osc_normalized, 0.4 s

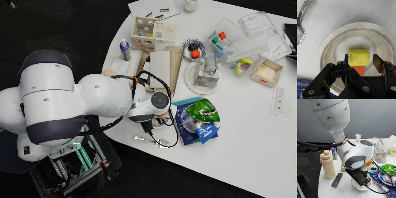R 430 -153 40, 1 4 -100, 9 99 4, 55. Camera 280 -306 1076, 15 23 -96, 84 -55 0

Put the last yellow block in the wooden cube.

[0.001, 0.000, -0.002, 0.000, 0.000, 0.000, -0.27]
